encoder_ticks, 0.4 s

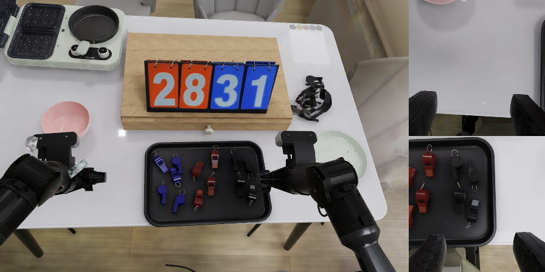R joints 13 60 -55 -5 65 14, 236 -256 208, 39 3 -92, 1 -100 -2, 58. L joints -28 70 -56 11 58 -32, 253 195 197, 39 0 -92, -2 -100 -1, 59. Camera -9 -8 869, 47 -11 -88, -6 -99 10
2191,2728,1425,1993,2784,2207,58,1724,2845,1415,2168,2712,1680,59

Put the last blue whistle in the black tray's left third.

2130,2702,1432,1998,2797,2163,60,1724,2845,1415,2168,2712,1680,60
